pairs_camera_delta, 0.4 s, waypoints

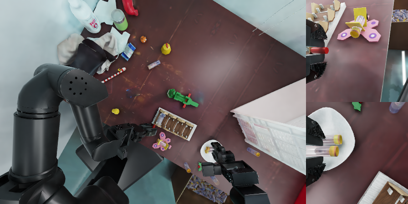R 339 260 742, 2 -6 100, -12 -99 -6, 21. L -3 150 754, 63 1 78, -72 -38 58, 13. Camera 778, 0 5 -100

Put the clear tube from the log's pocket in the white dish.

R: position x=+0 y=+0 z=+2 rotation rx=+0.0 ry=+0.0 rz=+0.0 grip=-9 | L: grip=-13
